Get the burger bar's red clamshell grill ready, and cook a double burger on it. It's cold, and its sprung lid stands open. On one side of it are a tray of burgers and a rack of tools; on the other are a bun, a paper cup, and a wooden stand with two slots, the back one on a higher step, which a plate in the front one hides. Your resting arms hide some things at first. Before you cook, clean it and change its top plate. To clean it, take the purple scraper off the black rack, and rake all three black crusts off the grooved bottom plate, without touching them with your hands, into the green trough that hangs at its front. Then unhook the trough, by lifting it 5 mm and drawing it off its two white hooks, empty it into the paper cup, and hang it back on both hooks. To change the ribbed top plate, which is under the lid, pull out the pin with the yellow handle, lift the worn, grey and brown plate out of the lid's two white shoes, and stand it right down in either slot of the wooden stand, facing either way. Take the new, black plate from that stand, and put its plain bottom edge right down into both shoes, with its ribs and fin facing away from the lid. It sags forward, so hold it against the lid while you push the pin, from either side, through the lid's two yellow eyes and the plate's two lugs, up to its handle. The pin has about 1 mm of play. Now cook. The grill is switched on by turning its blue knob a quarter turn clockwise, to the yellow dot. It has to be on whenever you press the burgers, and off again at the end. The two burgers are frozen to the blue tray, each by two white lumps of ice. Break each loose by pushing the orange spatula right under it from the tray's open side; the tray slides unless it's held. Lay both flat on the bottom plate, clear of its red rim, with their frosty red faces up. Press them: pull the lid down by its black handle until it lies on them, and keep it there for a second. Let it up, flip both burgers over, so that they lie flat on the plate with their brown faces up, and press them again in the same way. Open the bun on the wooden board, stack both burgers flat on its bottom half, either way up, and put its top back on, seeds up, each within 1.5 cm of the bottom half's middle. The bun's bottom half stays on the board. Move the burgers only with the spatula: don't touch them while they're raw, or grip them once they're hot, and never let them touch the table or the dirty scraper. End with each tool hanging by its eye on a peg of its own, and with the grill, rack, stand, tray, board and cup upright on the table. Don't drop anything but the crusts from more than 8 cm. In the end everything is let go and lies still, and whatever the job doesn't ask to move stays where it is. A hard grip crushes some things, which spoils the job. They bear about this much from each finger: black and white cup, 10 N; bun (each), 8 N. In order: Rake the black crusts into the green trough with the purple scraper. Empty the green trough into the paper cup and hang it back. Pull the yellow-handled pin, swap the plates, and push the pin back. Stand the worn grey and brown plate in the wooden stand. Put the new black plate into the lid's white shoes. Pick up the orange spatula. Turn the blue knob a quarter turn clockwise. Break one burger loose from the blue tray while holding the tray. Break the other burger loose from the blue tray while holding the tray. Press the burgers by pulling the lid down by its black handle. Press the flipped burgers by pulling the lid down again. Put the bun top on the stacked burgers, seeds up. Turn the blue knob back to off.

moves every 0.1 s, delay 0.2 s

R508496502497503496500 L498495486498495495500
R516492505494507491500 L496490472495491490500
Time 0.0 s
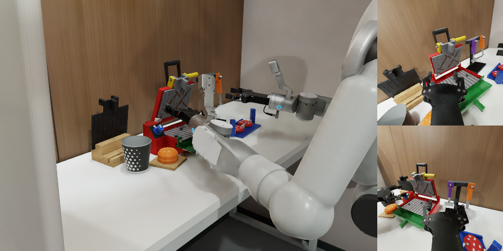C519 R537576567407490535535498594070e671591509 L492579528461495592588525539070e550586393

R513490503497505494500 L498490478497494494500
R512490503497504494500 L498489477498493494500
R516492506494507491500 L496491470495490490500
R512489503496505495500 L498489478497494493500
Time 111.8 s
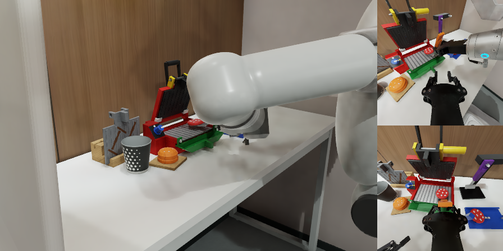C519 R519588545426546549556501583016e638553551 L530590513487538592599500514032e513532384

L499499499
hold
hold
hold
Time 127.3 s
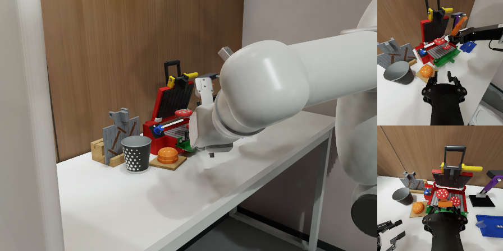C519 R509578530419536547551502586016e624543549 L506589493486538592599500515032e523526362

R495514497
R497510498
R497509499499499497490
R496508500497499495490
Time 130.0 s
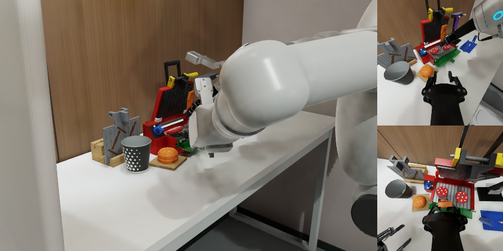C519 R501585530437569535550501587016e613535544 L505589493486538592599501515038e523526362

R513496492499500498490
R517499490501500501490e508490508 L497490511498503506500
R518500489502500505490e510490510 L493481522497505513500
R514501494503499504490 L494481519499504511500
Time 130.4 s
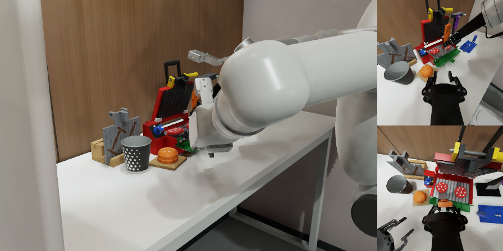C519 R506584527440573534551501586016e614533545 L505589494486539591599502514038e522525363

R512499495504499506490 L494482518498504510500
R514495493506500510490 L492480522496505514500
R512499493504500506490e504491504 L494481519498504511500
R518503505502499504490e512487510 L495485515499503508500
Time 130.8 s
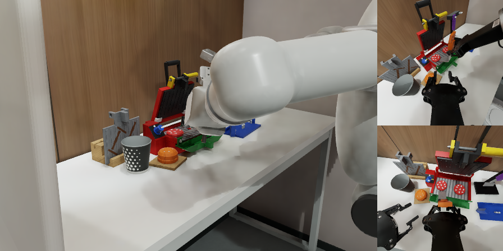C519 R511582524434564538551501586016e618531548 L503582501486540590598520507038e519524367

R524499518504499506490 L494486515498503509500
R531502522504500506490 L494482518498504511500
R521502513502500504490 L496487512498503508500
R521504513502500504490 L496488513498502507500
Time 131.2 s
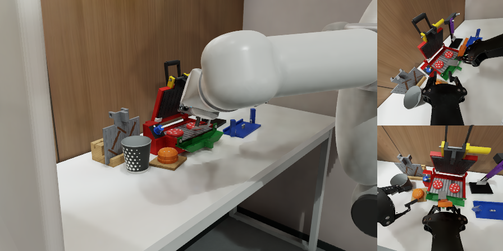C519 R519582528428556541550502587016e625529553 L501576508485541590594534501038e516523373

R526503517503499506490e527496512 L494486516498503509500
R532506521504500505490e533496513 L494482519498504511500
R521502514503500503490 L495487512498503507500
R521503513502499504490 L496487513498503507500
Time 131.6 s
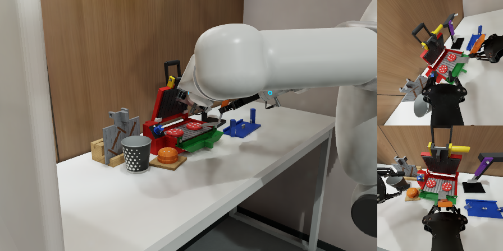C519 R529583534424549543550502587016e636529558 L499571514484542589589545495038e514521378

R525503517503499506490 L494486515498503510500
R532508522504500506490 L495482519498504511500
R521505513502499504490 L496488512498502507500
R522507514502499503490 L496487512499502507500
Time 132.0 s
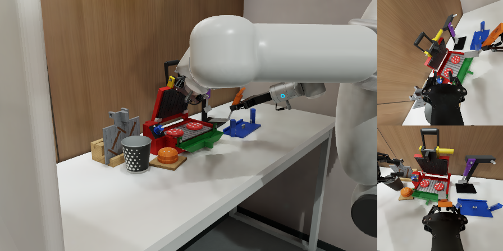C519 R539583541420540544549501587016e648529560 L498566520483542589582556489038e513518383

R525503518503499506490 L495486515498504510500
R531508522503499506490 L494484518497504511500
R521506514502499504490 L495489512498502507500
R510505506 L495485516498503509500
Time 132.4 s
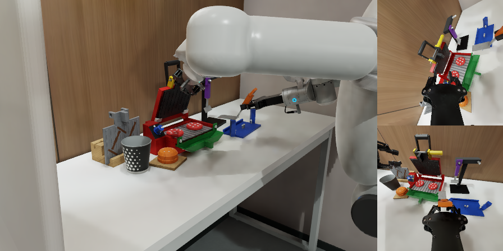C519 R548584548416531544547501588016e661530561 L496560526482543589574566484038e511515389

R502501499 L492481522496505514500
L495483518498504510500
L494485515498503509500
L493485516497504511500
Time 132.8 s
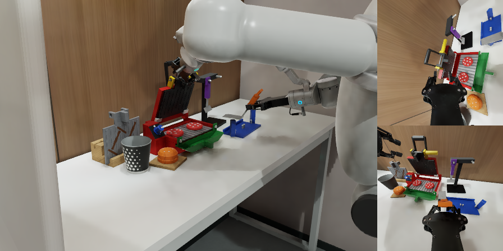C519 R552585551415529545547501588016e667530561 L494554533480543588562575477038e511510396

L495482518498504511500
L497490510499502506500
L498493508498501504500
L496493509498502505500
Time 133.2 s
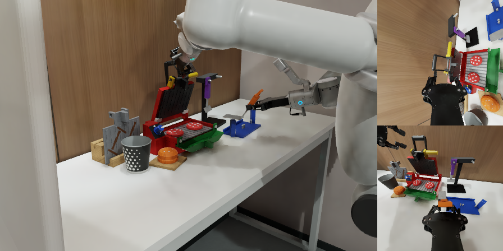C519 R552585550415529544547501588016e667530561 L492548539479543588550582472038e511506402

L497491509499502505500
L497494506499501504500
L498495506499501504500
L498495506499501503500
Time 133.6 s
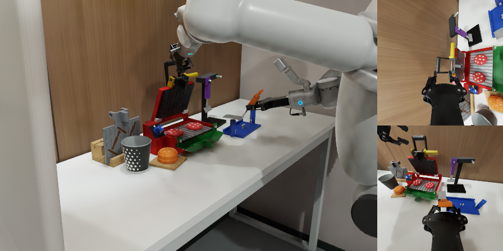C519 R552585550415529544547501588016e667530561 L491546543478543587544584469038e512504405

L498495505499501503500
L498495505500501504500
Re503504499 L499497504
Re503504499 L499498502
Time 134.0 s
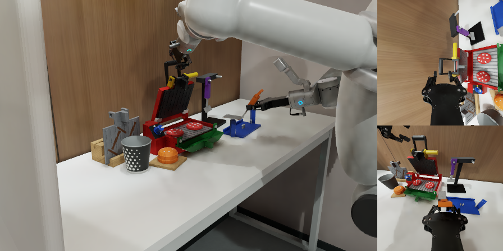C519 R552585550415529544547501588016e667530561 L490544545477543587539586467038e512503408

hold
hold
hold
hold
